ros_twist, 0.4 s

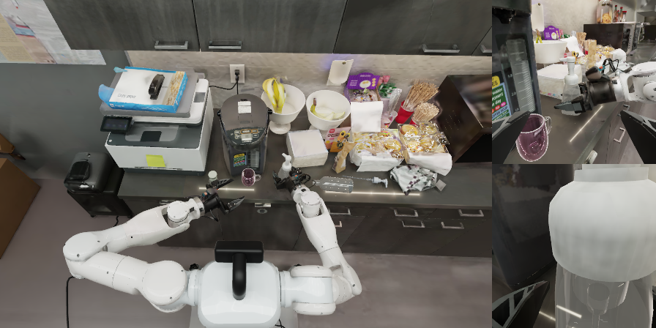R 599 -173 42, 87 39 -30, 41 -91 1, 69. L 405 35 178, 55 -82 -17, -83 -55 0, 86. Camera -174 -25 1209, 57 2 -82, 2 -100 -1

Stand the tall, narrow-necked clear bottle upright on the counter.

right_twist: {linear: {x: -0.021, y: -0.008, z: 0.001}, angular: {x: 0.00, y: 0.00, z: 0.00}}
right_gripper: {position: 0.069}
left_twist: {linear: {x: 0.000, y: 0.000, z: 0.000}, angular: {x: 0.00, y: 0.00, z: 0.00}}
left_gripper: {position: 0.087}
